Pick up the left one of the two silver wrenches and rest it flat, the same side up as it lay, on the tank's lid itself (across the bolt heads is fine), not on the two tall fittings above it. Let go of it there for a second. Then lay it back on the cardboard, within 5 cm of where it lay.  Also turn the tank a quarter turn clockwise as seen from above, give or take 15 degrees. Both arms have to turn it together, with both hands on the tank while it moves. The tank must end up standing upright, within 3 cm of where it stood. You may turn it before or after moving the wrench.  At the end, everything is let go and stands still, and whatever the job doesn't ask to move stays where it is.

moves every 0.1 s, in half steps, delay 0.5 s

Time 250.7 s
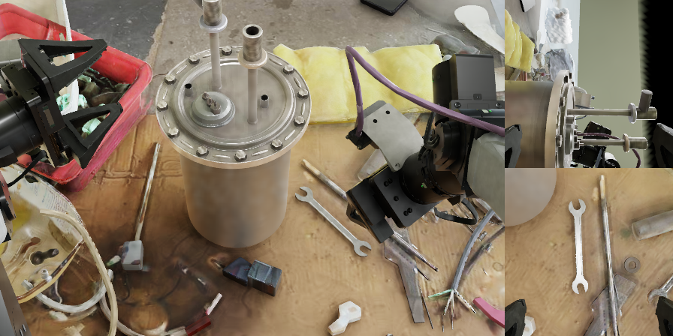C554 R539667361471588538579499562089 L463629373579500561498400502089

R496484500
R496484500
R498484502
R498486502
R500492500
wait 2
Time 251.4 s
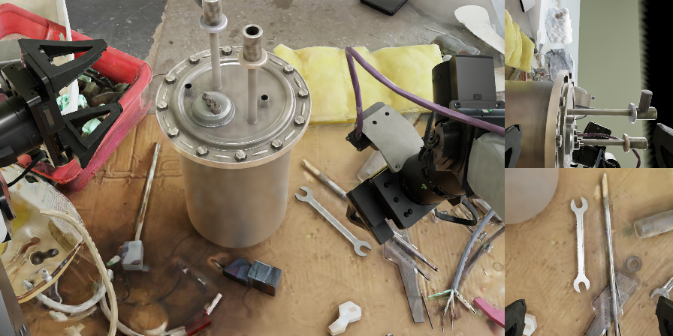C554 R539667360470588538578500562089 L463629373579500561498400502089

hold
hold
hold
hold
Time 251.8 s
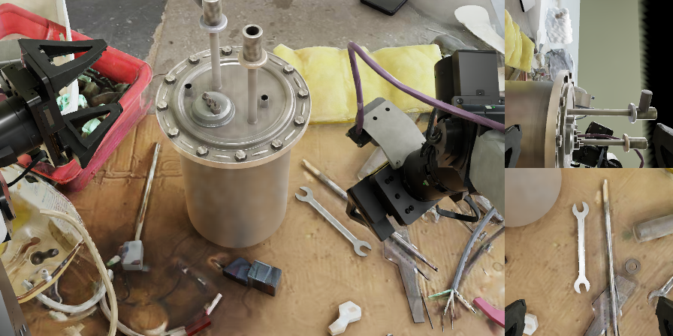C554 R538666361469587538577500563089 L463629373579500561498400502089

hold
hold
hold
hold
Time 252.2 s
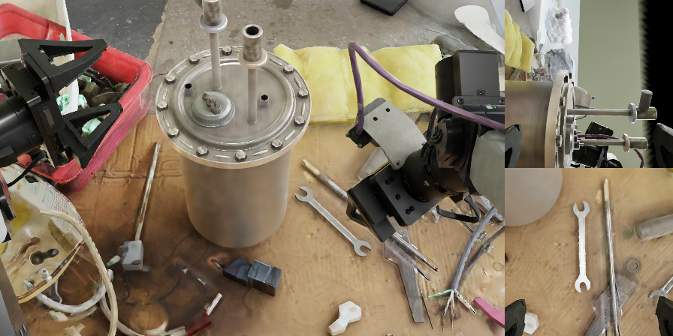C554 R538666360469587538577500563089 L463629373579500561498400502089

hold
hold
hold
hold
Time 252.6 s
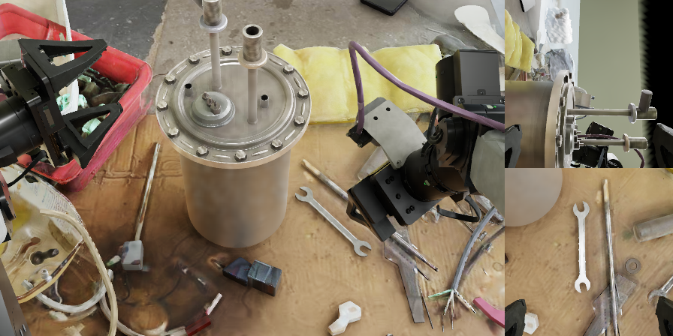C554 R538665360469587538577500563089 L463629373579500561498400502089

done
